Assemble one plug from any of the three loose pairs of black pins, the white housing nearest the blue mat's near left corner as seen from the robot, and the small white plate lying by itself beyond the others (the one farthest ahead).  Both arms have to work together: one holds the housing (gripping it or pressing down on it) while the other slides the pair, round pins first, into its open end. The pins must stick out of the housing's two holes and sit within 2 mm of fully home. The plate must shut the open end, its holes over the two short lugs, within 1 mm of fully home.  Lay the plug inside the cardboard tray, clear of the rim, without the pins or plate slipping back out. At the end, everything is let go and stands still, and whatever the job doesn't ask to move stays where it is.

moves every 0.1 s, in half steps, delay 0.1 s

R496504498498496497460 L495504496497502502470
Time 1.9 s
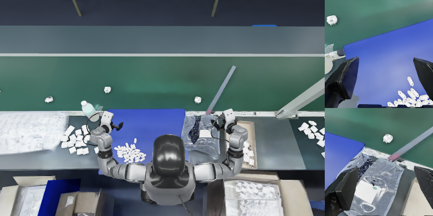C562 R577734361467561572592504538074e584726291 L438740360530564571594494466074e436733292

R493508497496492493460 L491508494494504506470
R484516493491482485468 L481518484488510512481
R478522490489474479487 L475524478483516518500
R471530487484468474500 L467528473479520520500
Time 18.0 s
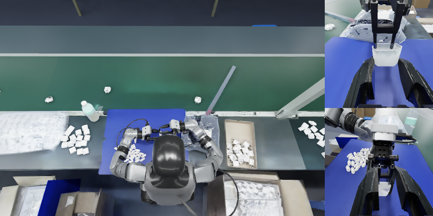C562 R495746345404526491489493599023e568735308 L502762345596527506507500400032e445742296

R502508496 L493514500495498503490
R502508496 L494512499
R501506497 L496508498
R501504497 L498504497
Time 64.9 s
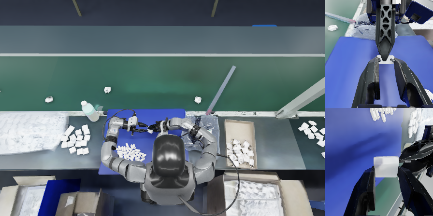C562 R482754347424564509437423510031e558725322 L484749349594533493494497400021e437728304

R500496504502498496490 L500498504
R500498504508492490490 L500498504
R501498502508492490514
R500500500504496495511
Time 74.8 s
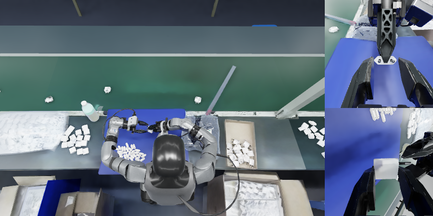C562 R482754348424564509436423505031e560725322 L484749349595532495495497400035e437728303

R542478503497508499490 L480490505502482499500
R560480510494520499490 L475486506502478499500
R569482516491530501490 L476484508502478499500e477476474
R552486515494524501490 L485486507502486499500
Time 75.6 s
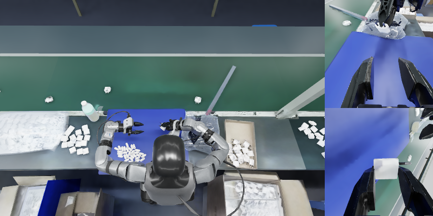C562 R503752353430567525439426529031e574723313 L477747350594533512513497401035e432724297

R566490523493532500490 L496492505503494498500
R559492520493530497490 L495492503
R559490520494530499490 L497494502
R566492520493532500490 L497494502
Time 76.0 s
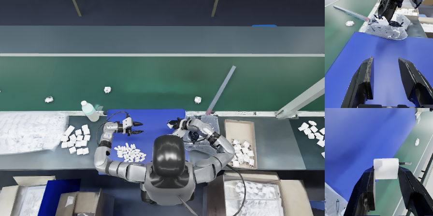C562 R512751356435569533443428540031e579722308 L477747350594533513515498401035e432724296

R562496520492528498490 L497496502
R560492521493530500490 L497496502
R568494522492532498490 L497496502
R565496518493530497490
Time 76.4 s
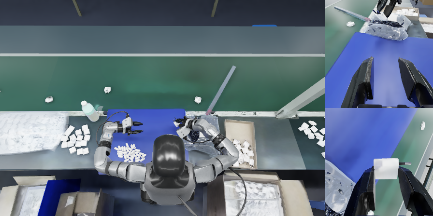C562 R524752359444572541452432555031e582720305 L477746350594532514515499401035e432723296

R564494519493530497490
R572494521493534497490
R564494519493530497490
R565494518493530497490
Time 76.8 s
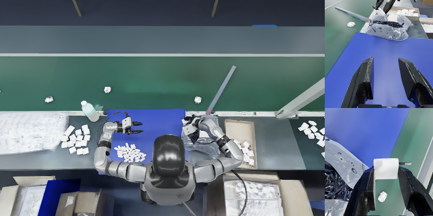C562 R535751363453575547462435566031e585717301 L477746351594532514515499401035e432723296

R575498519492534498490 Le498490504
R569500516493530497490 Le498490504
R570500511493532497490
R577502507492536495490
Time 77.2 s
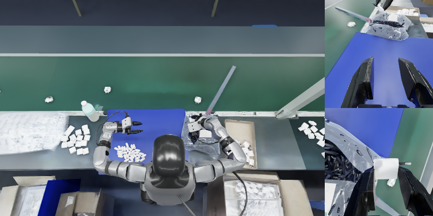C562 R547752365463578551474439575031e587715298 L477746351594532514515499401035e431722296

R567500506493532497490
R565500502493532497490
R574502499493536497490
R566502497495530496490e506496480
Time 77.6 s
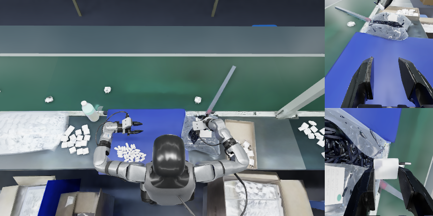C562 R557754365473581552486443581031e588713295 L477746350594532514515498401035e431722296

R566500499495530496490e506498482
R574500499494534494490
R567500498496528493490
R573502497494532494490
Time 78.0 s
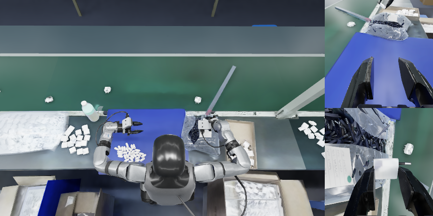C562 R567755364483583553500447585031e589712293 L477746351594532514515499401035e431722296

R578504497492536495490
R569502497494530494490
R572504495492532495490
R582504492491536494490
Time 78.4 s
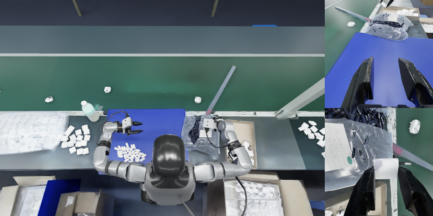C562 R577756364492585552513450585030e590712291 L477746351594532514515499401035e431722296

R571504494492532495490
R575506491492532495490
R581508490491536494490
R566506492492530495490
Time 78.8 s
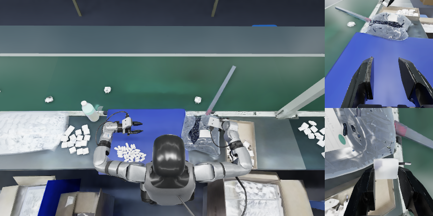C562 R590758362505588547531454583030e589712292 L477746351594532514515499401035e431722296

R564516489492532495490
R570526485490536495490
R560520487491530494490
R561522484491528494490
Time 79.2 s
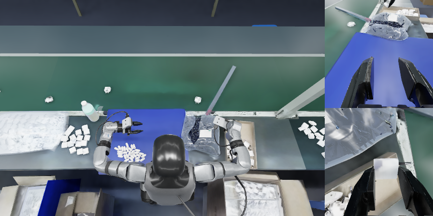C562 R599763361513590541544458579030e589713294 L477746351594532514515499401035e431722296

R558524483491528494490
R559526485491530494490
R546514488493520493490
R539510487494516494490
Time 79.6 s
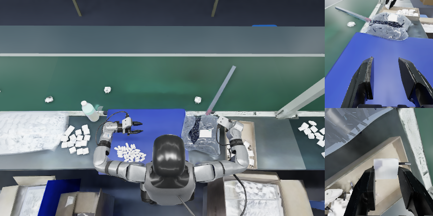C562 R605767359518592536554460574030e588715295 L477746351594532514515499401035e431722297

R537510487496516493490
R534510491496516493490 Le498490504
R532508492496514493490 Le498490504
R532504492496512493490
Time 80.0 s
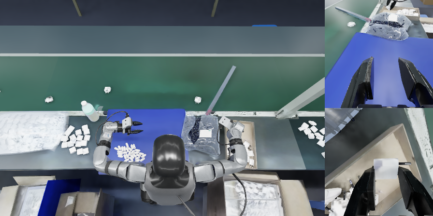C562 R609769358522592532560461570030e587716297 L476746351593533514515499401035e431721297

R530504491497510495490
R529504489497510495490
R528504492497510495490
R523502495497508495490
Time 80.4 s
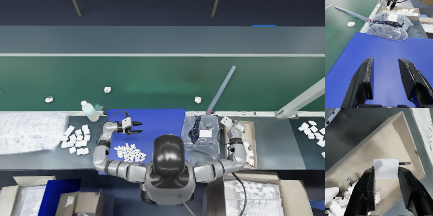C562 R612771357524593529563462568030e586717298 L477746351594532514515499401035e431721297

R518498496499504494490
R515496493
R513494494
R513494494
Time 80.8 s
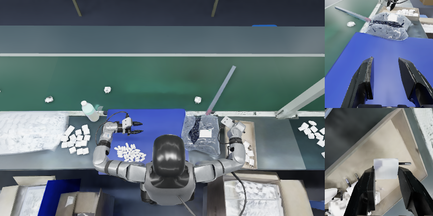C562 R612771357525593529563462567030e586717299 L477746350594532514515498401035e431721297

R514494496
R512494497
R508496497
R503498498
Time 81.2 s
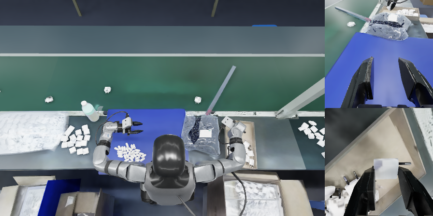C562 R614771357526592529563461567030e586717299 L477746351594532514515499401035e431721297

hold
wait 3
R501514506
R502526511
R503532512
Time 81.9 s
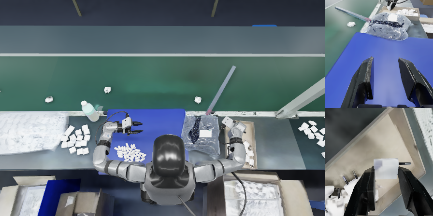C562 R614773357527592529563461567030e585718300 L477746351594532514515499401035e431721297

R499530510
R500524507
R500518507
R499518506
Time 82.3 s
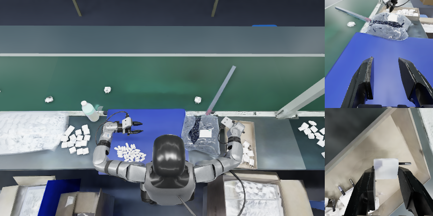C562 R615776359527592529563460567030e583720302 L477746351594532514515499401035e431721297

R496518505
R495520503
R495518503
R495512503
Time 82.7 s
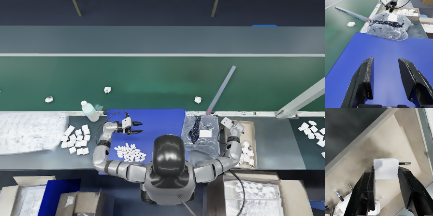C562 R615779359527592528563461567030e582721303 L477746351594532514515499401035e431721297

R493506504
R493504504
R493504504
R493504504
R491502505
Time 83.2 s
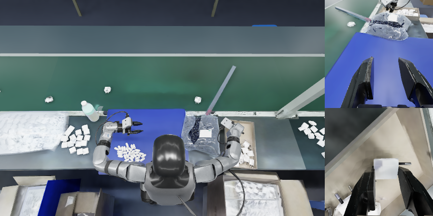C562 R615779359527592528563461567030e582721303 L477746351594532514515499401035e431721297

R494502501
R496502500
R496502500
hold
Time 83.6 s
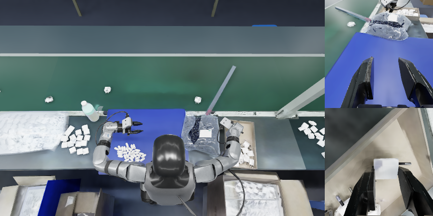C562 R614779359527592529563460567030e582721304 L477746351594532514515499401035e431721297

hold
R499502498498500501514
R500502500498500501513
R501502497498500501510
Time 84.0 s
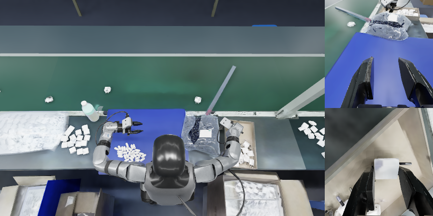C562 R615779359527592529563460567041e582721304 L477746351594532514515499401035e431721297

R499500498
hold
hold
R499490498
R498480497
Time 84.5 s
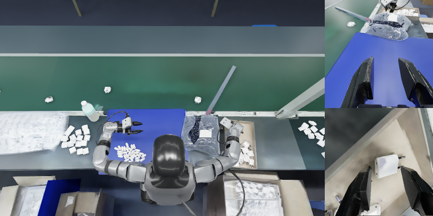C562 R614779359526592528562462568041e583721303 L477746351594532514515499401035e431721297

R497460495
R497444495
R492428495
R488422496
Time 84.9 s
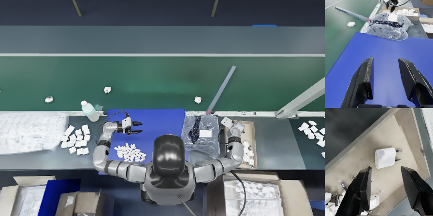C562 R613772357527593527562462569041e585718300 L477746351594532514515499401035e431721297

R490444499
R493472504
R499490506
R505492504
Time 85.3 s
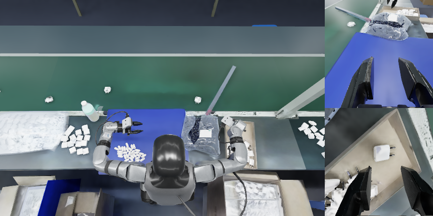C562 R612766356526593527562463569041e587715298 L477746351594532514515499401035e431721297

R505492504
R505492504
R505492504
R504494502
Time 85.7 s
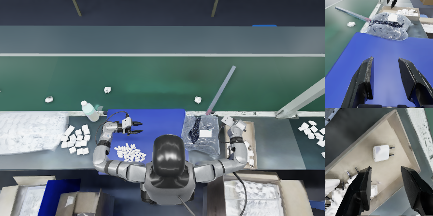C562 R612766357526593528563462568041e587715298 L477746351594532514515499401035e431721297

R503496501
R501496502
hold
hold
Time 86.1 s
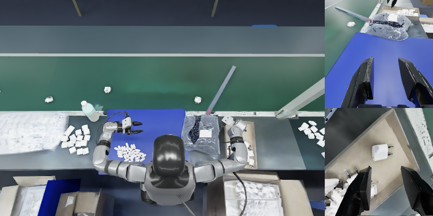C562 R612765357526592528563462568041e587714298 L477746351594532514515499401035e431721297

hold
hold
hold
hold
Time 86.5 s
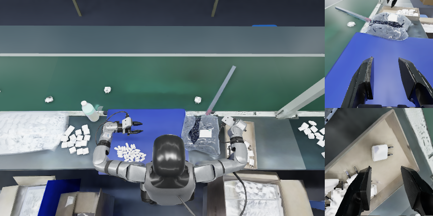C562 R612765357526592528563462568041e587714298 L477746351594532514515499401035e431721297

hold
hold
hold
hold
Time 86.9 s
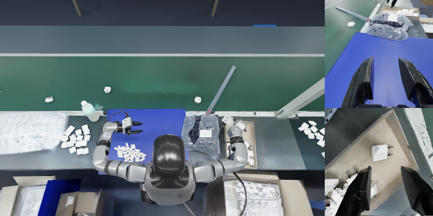C562 R612765357526592528563462568041e587714298 L477746351594532514515499401035e431721297

hold
hold
hold
hold
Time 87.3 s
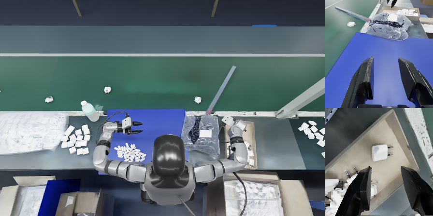C562 R612765357526592528563462568041e587714298 L477746351594532514515499401035e431721297

done
